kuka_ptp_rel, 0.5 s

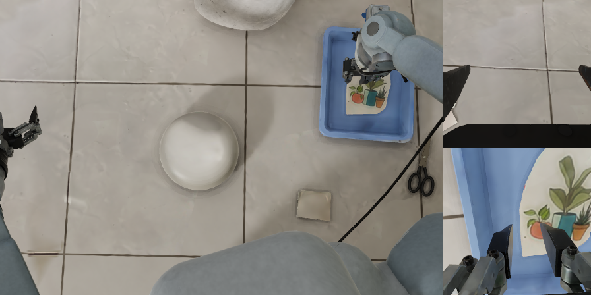R joints -21 36 -46 68 123 -40 40, 418 -411 61, 1 0 -100, -36 -93 0, 29. L joints 70 -70 -44 -92 -4 30 31, 536 331 214, 78 -22 -59, -26 -96 1, 101. Camera 96 12 1440, 19 -6 -98, -29 -96 0

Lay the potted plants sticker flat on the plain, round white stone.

R: PTP_REL {A1 3.27, A2 1.25, A3 -6.38, A4 -3.31, A5 1.33, A6 1.21, A7 -3.68}
R: GRIP(28.1)
